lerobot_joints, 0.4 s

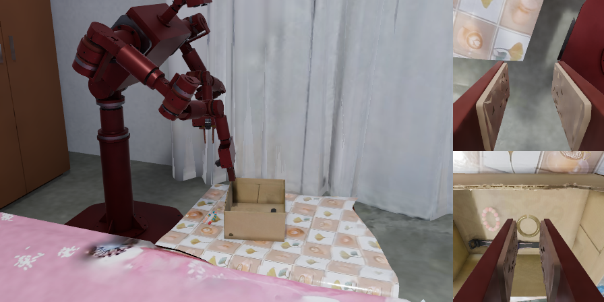R joints 12 86 -6 -82 -133 -75 72, 398 -124 174, 18 5 -98, -24 97 1, 14. L joints 19 75 -9 -124 -22 97 -18, 193 151 211, 12 -23 -97, -94 -33 -4, 27. Camera 959 -1740 905, -32 88 -34, 94 34 0
{"right_j1.pos": 12.3, "right_j2.pos": 86.3, "right_j3.pos": -5.7, "right_j4.pos": -82.4, "right_j5.pos": -132.9, "right_j6.pos": -75.4, "right_j7.pos": 71.8, "right_grip.pos": 19, "left_j1.pos": 19.0, "left_j2.pos": 75.2, "left_j3.pos": -9.0, "left_j4.pos": -123.7, "left_j5.pos": -21.8, "left_j6.pos": 97.3, "left_j7.pos": -18.3, "left_grip.pos": 36}

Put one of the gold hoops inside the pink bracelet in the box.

{"right_j1.pos": 10.6, "right_j2.pos": 88.2, "right_j3.pos": -4.3, "right_j4.pos": -73.3, "right_j5.pos": -132.3, "right_j6.pos": -70.9, "right_j7.pos": 65.8, "right_grip.pos": 13, "left_j1.pos": 19.0, "left_j2.pos": 75.2, "left_j3.pos": -9.0, "left_j4.pos": -123.7, "left_j5.pos": -21.8, "left_j6.pos": 97.3, "left_j7.pos": -18.3, "left_grip.pos": 35}
